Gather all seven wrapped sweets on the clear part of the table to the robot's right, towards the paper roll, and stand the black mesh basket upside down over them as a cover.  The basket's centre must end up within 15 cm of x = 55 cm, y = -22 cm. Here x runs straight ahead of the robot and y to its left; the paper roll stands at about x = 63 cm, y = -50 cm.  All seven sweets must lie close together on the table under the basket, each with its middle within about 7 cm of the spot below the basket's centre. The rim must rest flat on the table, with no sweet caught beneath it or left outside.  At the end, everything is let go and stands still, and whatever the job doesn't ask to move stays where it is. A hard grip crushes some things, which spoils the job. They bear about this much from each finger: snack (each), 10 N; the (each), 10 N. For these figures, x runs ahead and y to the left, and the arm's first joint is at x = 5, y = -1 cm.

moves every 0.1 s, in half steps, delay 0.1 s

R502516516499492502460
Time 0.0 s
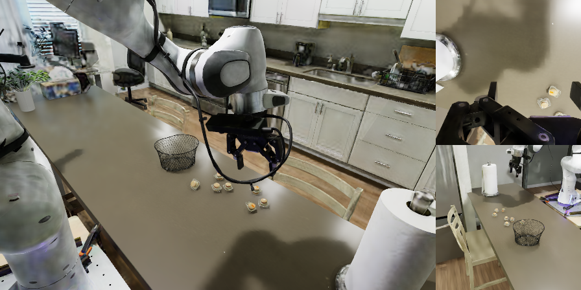C529 R527597390519598491421520558088e418492340

R504532534499486504460
R508566566499472508460
R516590595499462513460
R523612615500452515460
R531620627500448517468
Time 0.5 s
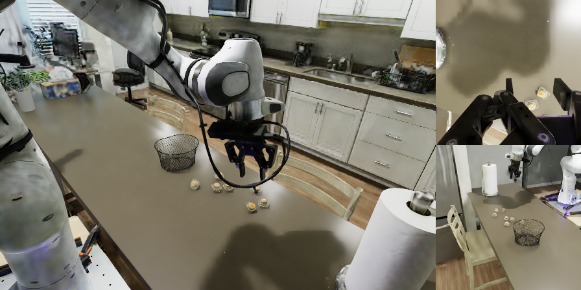C529 R526608400515599493412517544044e425493347

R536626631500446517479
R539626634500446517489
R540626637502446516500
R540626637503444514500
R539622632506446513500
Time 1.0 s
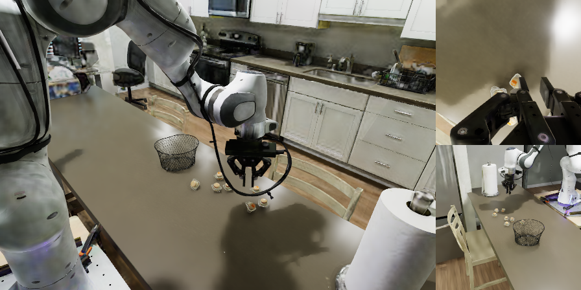C529 R528631422506600496401506511022e443502364

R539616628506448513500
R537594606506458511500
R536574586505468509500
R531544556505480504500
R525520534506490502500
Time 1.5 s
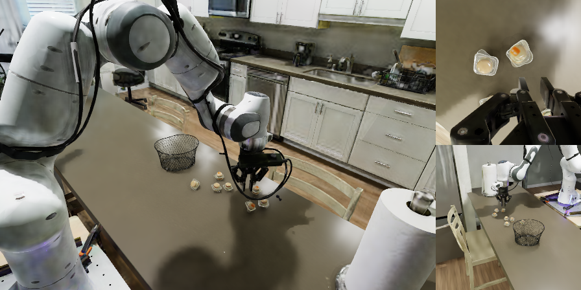C529 R531649439500600498401500485022e456513377

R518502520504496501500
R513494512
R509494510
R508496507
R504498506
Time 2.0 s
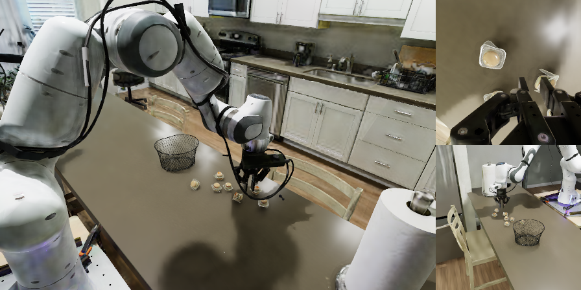C529 R533649441501600499401500484022e458516379

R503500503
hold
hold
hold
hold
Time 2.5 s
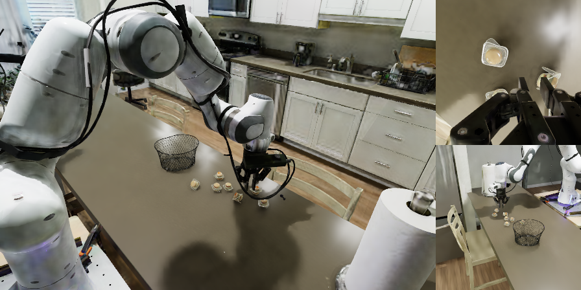C529 R533649442500600500401500484022e459516378

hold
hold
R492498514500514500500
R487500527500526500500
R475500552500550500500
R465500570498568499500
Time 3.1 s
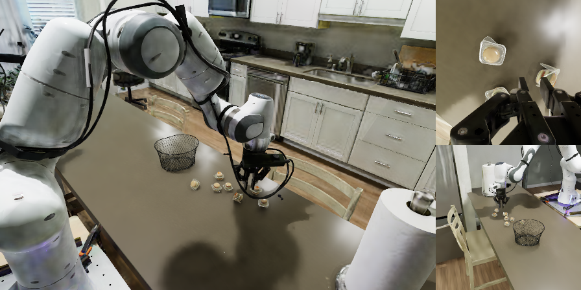C529 R532649445499600500400499493022e458517380

R468502569498566499500
R477502557497558497500
R492502531497538497500
R503502510497524497500
R507502499497514497500
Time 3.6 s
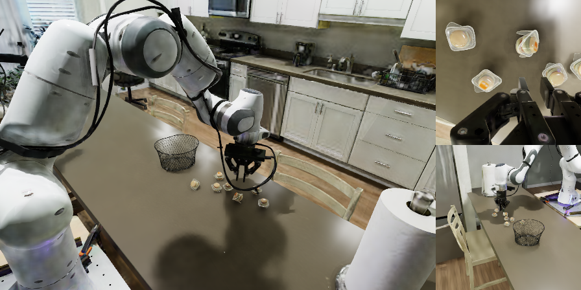C529 R526649455498600501402498522022e456518384

R509502495497510497500
R506500496497506497500
R505500498496506499500
hold
hold
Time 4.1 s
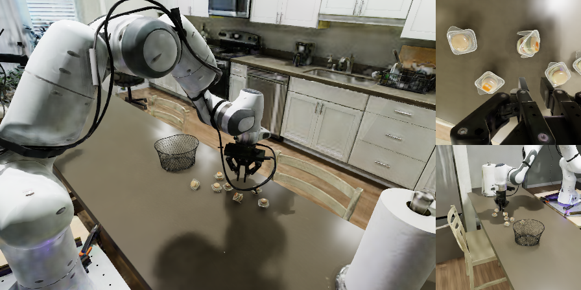C529 R527649455499600500404499527022e456519385

hold
hold
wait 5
R500506500
R499512502
R499516502
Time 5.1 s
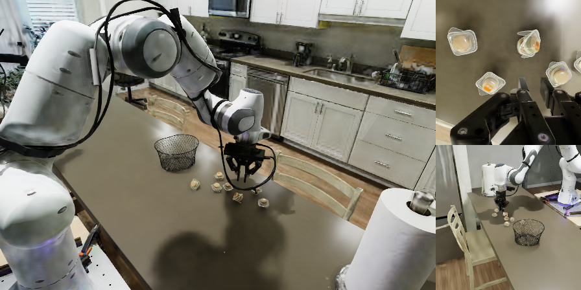C529 R527649455499600499404499527022e456519386

R500518504
R501520507
R501518507
R501520507
R503520508
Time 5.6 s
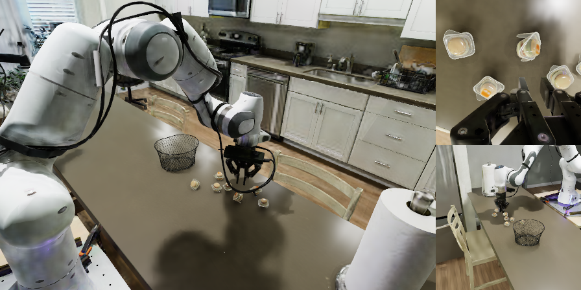C529 R526653455498600498404499527022e456521387

R503520508
R504520510504500495500
R504522510504500495500
R504520510504500495500
R505520509
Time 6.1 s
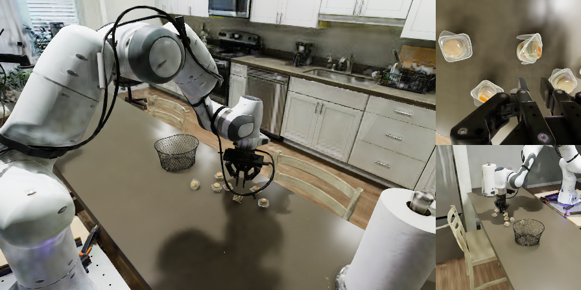C529 R526656455498600498404499527022e457522388

R505520509
R505520509
R505520509
R505522509
R506520511
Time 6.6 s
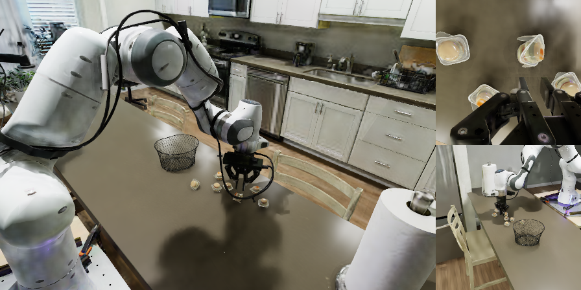C529 R526659454498600498404499527022e458524389

R506520511
R506520511
R504520510
R504520510
R504522510
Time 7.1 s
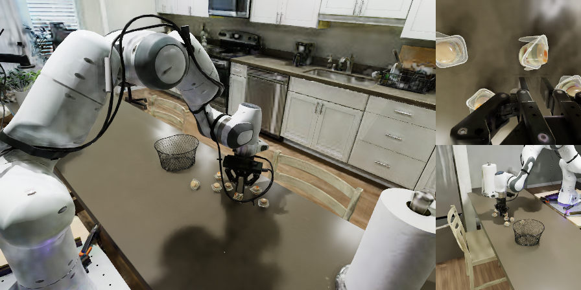C529 R526662454498600497404499527022e459526390

R504520510
R504522510
R504522510
R500500500500500500500
hold
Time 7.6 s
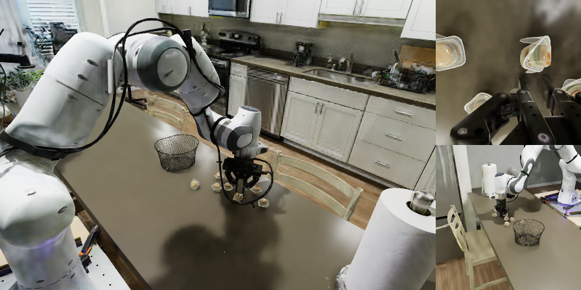C529 R527664454498600497404499527022e459527390

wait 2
R499488493503500499500
R498474484505500498500
R490472461505492498500
R479470440505484498500
R467474405505464498500
R460480380505450498500
R460482363505436498500
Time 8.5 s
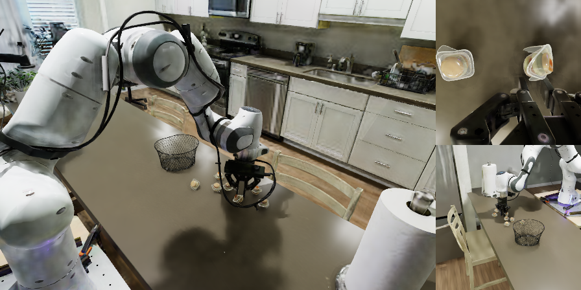C529 R526663445499600497401499516022e459523385

R461484357505428498500
R472482357507424499500
R479480360507422499500
R493480368507424499500
R503482376506428496500
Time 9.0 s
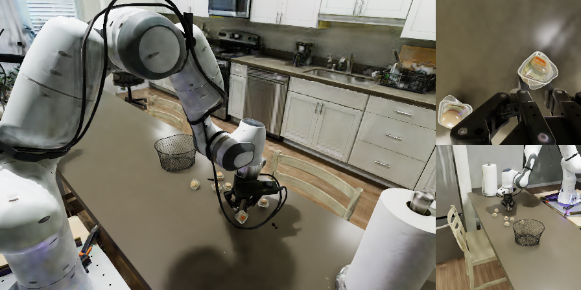C529 R525664419498600498404497473022e461515374

R507482403506442496500
R503484428506454496500
R496484462506470496500
R489484485504480495500
R486484498504488495500
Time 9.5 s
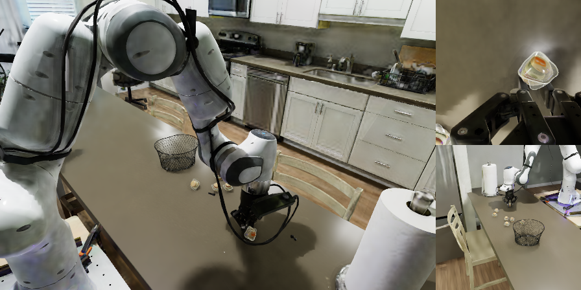C529 R529664405497600498413497450022e463513366

R484484502504490495500
R487484501504492495500
R488484497504492495500
R489486496504494495500
R491488494
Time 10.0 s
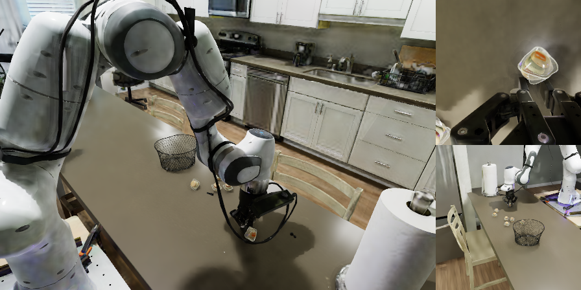C529 R527663406499600499415499447022e462512365

R494494493
R497498497
hold
R503504503
R503504503
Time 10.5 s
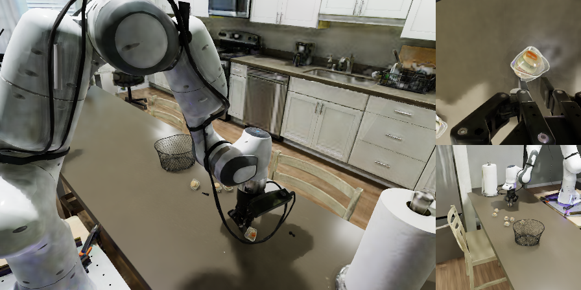C529 R526662405500600500416500446022e461510363

R503504503
R504504501
R504504501
R504504501
R504504501
R504504501
R504504501
R506504502
R504504501
R506504502
R504502501
R504502501
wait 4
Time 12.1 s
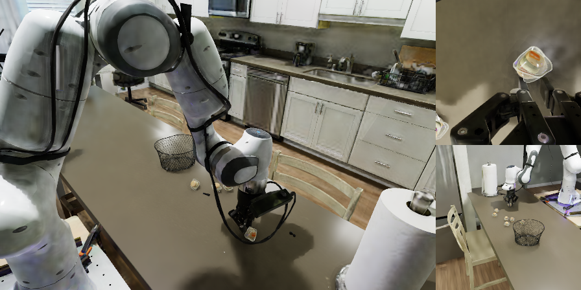C529 R527662406500600500416500446022e461510364

hold
R497476503500502500500
R494454509500504500500
R499422534500532500500
R501394561499558502500
R517410602499580504500
R534440630499590504500
R549474647499596504500
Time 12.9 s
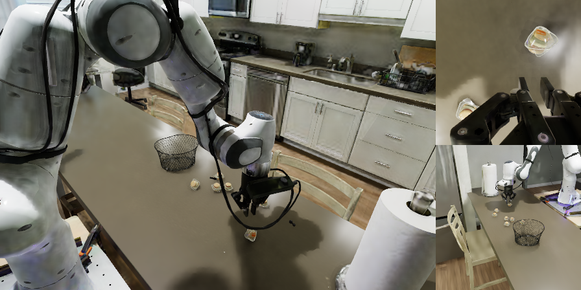C529 R531651415501600501404502471022e458509365

R561502654498600506500
R571520656498602506500
R576528658498602506500
R577528656498596506500
R576524654498592506500
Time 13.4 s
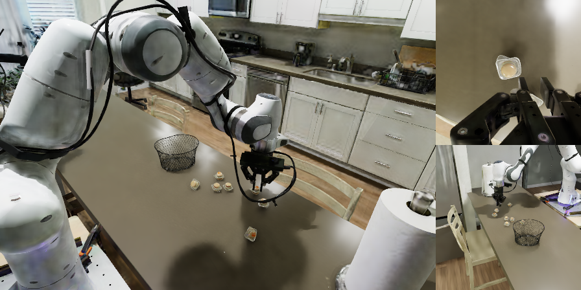C529 R541648443502600501406501533022e461519379

R563520627499576504500
R551516603499560504500
R530512564499538504500
R517506537499522504500
R505502519499512504500
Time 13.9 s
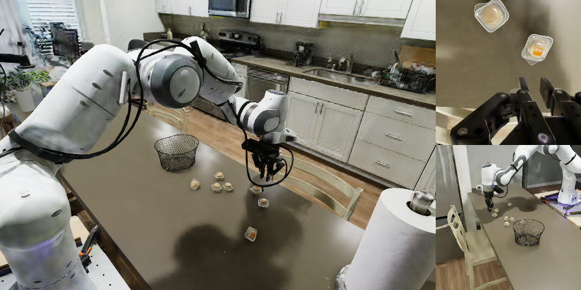C529 R552651462502600501426501568022e467536390

R498498510498506506500
R493496508498504506500
R491496507498504506500
R491496505
R494500504
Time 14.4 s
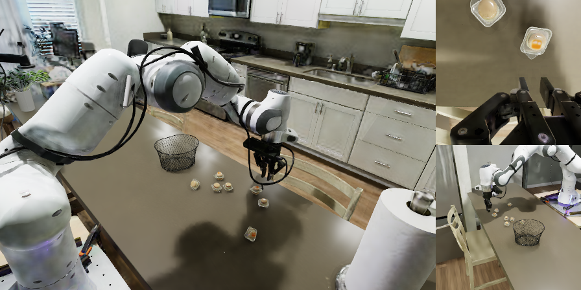C529 R552651463500600501428500570022e467538391

R495502502
hold
hold
hold
hold
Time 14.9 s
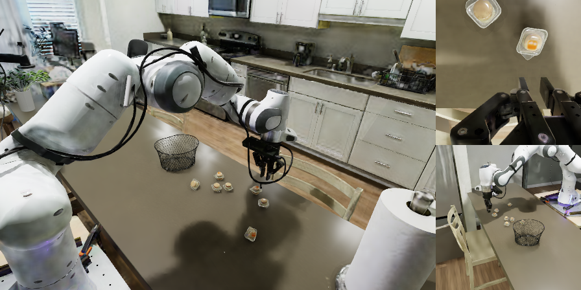C529 R551651464499600500429500570022e467539392

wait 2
R500524500500498500500
R497548501
R497568503
R500578506
R504558510503496497500
R507534514504498495500
R507512514506498496500
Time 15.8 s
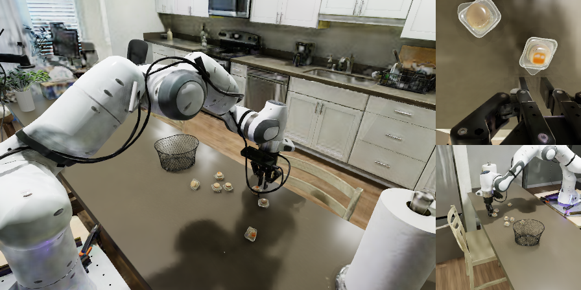C529 R550662462498600498428500570022e468543394

R507500514506498496500
R506496511505498498500
R504498510
R503500508
R500502504
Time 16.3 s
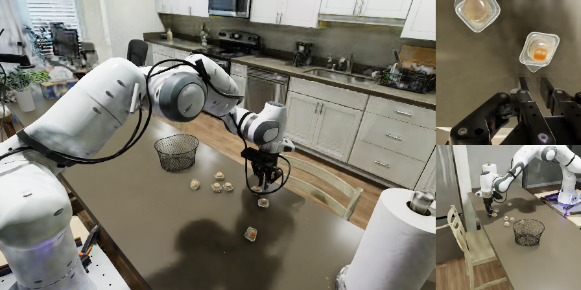C529 R551662464499600499428500570022e469545394

hold
hold
hold
hold
hold
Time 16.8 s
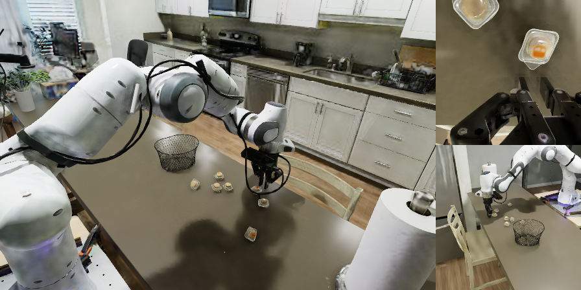C529 R551663464499600500428499569022e469544394

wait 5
R489494491
R480488481499498497500
R460482465498490499500
R443476449498484499500
R427474430498472499500
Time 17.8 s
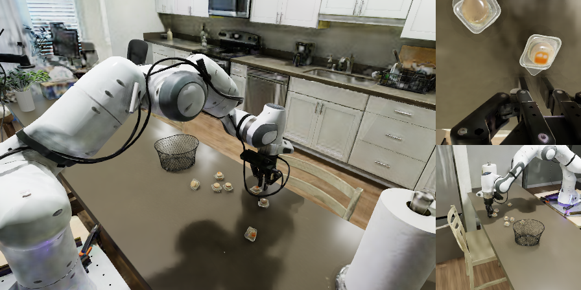C529 R550664463500600501426499567022e468542393

R417474417498462499500
R414476403496454500500
R415476395496450500500
R421476386496446499500
R424476383498444499500
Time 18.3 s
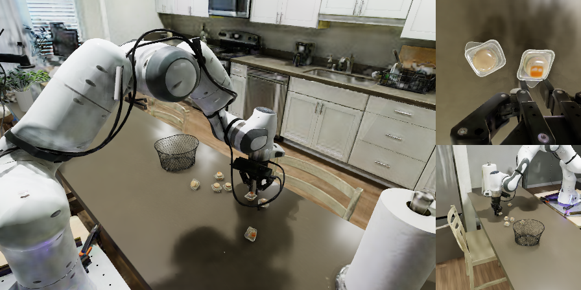C529 R539663451499600501412499547022e465530387

R431478373498440499500
R436478364498436499500
R448478362498438499500
R457480366499440497500
R469482390499452497500
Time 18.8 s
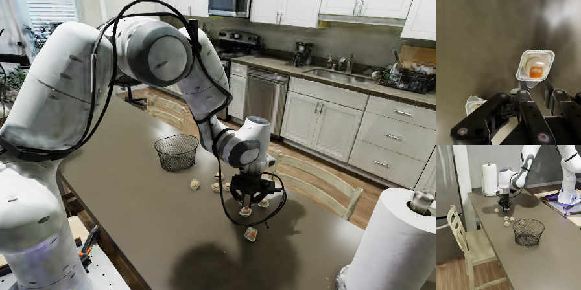C529 R529664427499600500400499508022e463518376

R477484413499462497500
R482484448499476497500
R487484473499486497500
R491482490499492497500
R493482495
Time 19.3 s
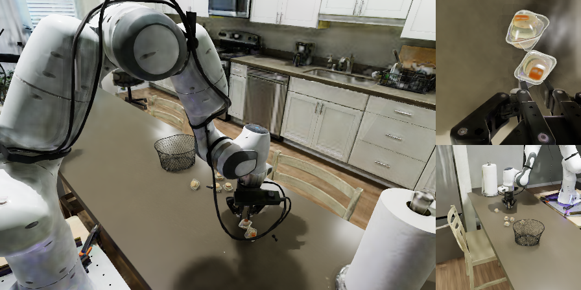C529 R526664417499600500400499493022e462514370

R498484495
R499484491
R499486491
R499490493
R499494497
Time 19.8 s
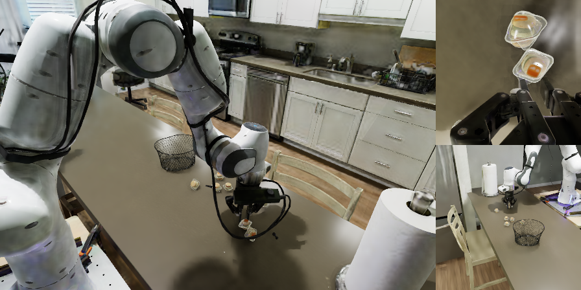C529 R526662416500600500400500491022e461513369

hold
hold
hold
hold
hold
hold
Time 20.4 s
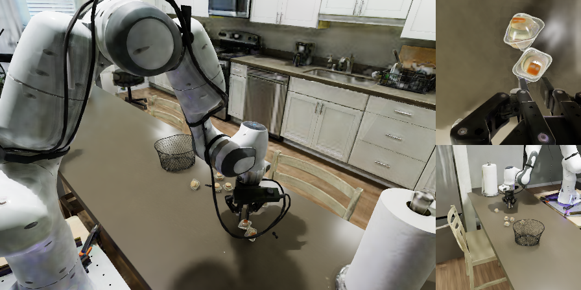C529 R526661416500600500400500491022e460512369

hold
hold
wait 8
R500478506
R500454511500502500500
R518424540500510500500
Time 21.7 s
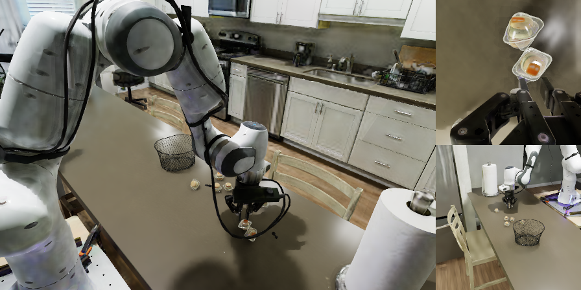C529 R526661417500600500400500491022e460512369

R533400563499518502500
R562418596499524502500
R582450622499528502500
R594486635499530502500
R602516638499530504500
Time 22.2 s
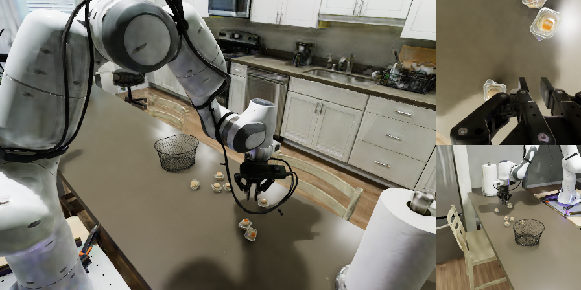C529 R536647432502600501400502506022e460514371

R592532615498524506500
R579534592498518506500
R553526560499512504500
R533514537499506504500
R515504521
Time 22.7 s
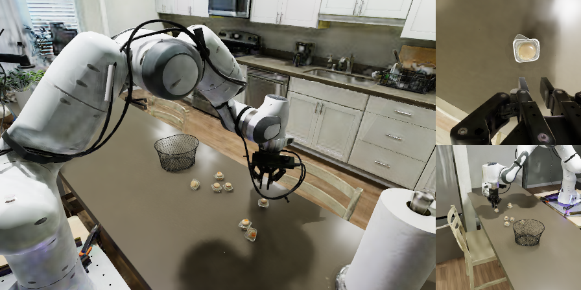C529 R549651447501600500401501516022e468526380

R506498513
R501496509
R499496508
R497498507
R498500506
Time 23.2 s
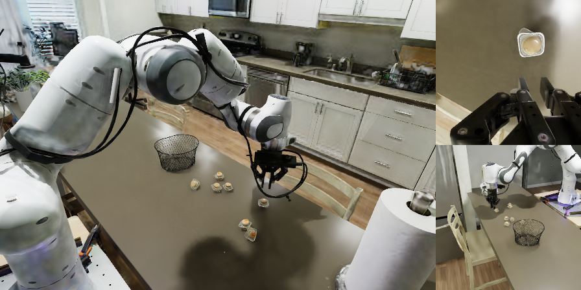C529 R549651449500600500402500517022e468528381

hold
hold
hold
hold
hold
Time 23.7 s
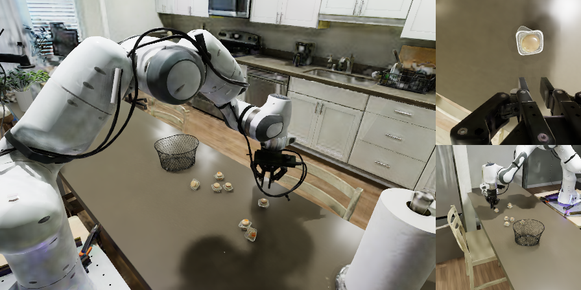C529 R549651449500600499402500518022e468528382

hold
hold
R501524498
R501550498
R501570498
